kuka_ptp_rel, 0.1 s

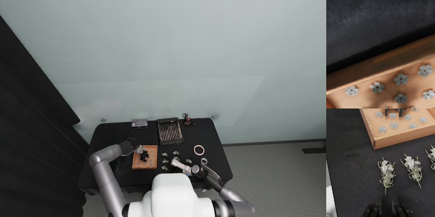R joints 5 46 -41 -116 18 32 26, 319 -41 47, 29 68 -67, 92 -39 0, 17. L joints -96 31 137 -74 142 3 50, 429 171 25, -10 -24 -97, 92 -39 0, 31. Camera -63 29 1277, 65 -1 -76, -3 -100 -1

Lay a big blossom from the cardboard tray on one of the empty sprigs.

R: GRIP(16.3)
L: PTP_REL {A1 0.25, A2 -0.12, A3 0.00, A4 0.24, A5 0.03, A6 0.06, A7 -0.15}
L: GRIP(30.4)
